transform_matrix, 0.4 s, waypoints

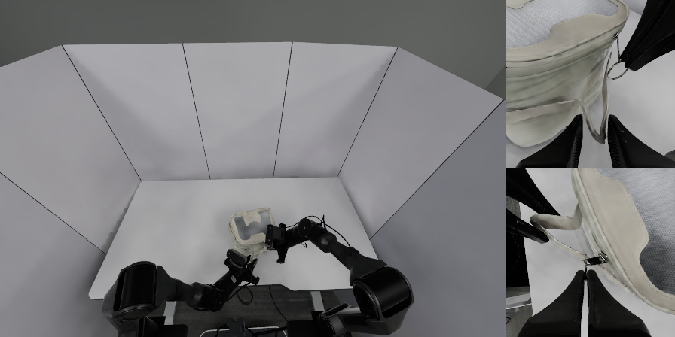R 240 -122 124, 11 51 -85, 98 -18 2, 2. L 204 -50 93, 66 -57 -49, -57 -80 17, 22. Camera -89 -34 904, 70 -3 -71, -3 -100 1
right matrix: 0.141 0.984 0.108 0.240 0.839 -0.177 0.514 -0.122 0.525 0.018 -0.851 0.124; gripper: 0.002
left matrix: 0.489 -0.568 0.662 0.204 -0.163 -0.805 -0.571 -0.050 0.857 0.171 -0.486 0.093; gripper: 0.022

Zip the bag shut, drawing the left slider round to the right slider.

right matrix: 0.019 0.998 0.065 0.255 0.891 -0.047 0.451 -0.147 0.453 0.049 -0.890 0.134; gripper: 0.000
left matrix: 0.482 -0.603 0.636 0.208 -0.187 -0.780 -0.598 -0.043 0.856 0.169 -0.488 0.092; gripper: 0.008
